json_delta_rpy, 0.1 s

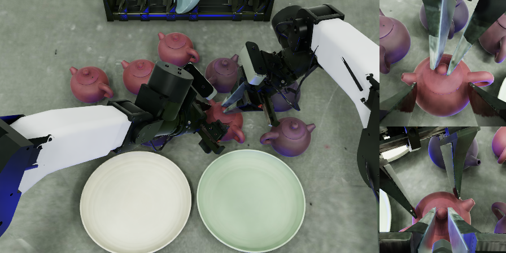R 428 -79 73, -14 68 -72, 98 19 -1, 12. L 414 -54 56, 44 -61 -66, -81 -58 0, 55. Camera -15 -3 724, 52 0 -85, 1 -100 1

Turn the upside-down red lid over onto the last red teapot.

{"right": {"grip": 0.00}, "left": {"grip": 0.62}}
